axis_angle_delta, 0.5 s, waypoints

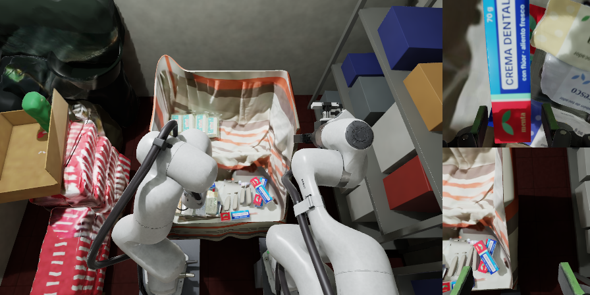R 349 -313 407, 48 -2 -87, -1 -100 2, 91. L 320 153 -53, 6 -14 -99, -95 -32 -1, 62. Camera -135 39 1240, 48 -3 -88, -3 -100 1

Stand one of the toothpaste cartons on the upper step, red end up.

left position: 0.3 0.0 0.0; rotation: -0.91 -0.18 0.36 1.1; gripper: 0.7
